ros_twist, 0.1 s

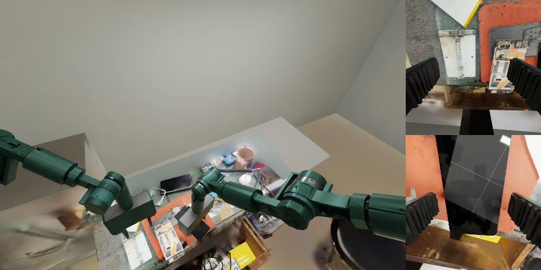R 399 30 41, 8 5 -100, 75 -66 3, 80. L 350 237 125, -3 0 -100, 51 -86 -2, 79. Base. Camera 59 -1 860, 74 0 -68, 0 -100 0

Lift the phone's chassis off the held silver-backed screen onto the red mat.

right_twist: {linear: {x: -0.010, y: -0.033, z: 0.133}, angular: {x: -0.10, y: 0.11, z: -0.01}}
right_gripper: {position: 0.080}
left_twist: {linear: {x: 0.003, y: -0.006, z: 0.026}, angular: {x: 0.00, y: 0.00, z: 0.00}}
left_gripper: {position: 0.080}
cmd_vel: {linear: {x: 0.000, y: 0.000}, angular: {z: 0.00}}
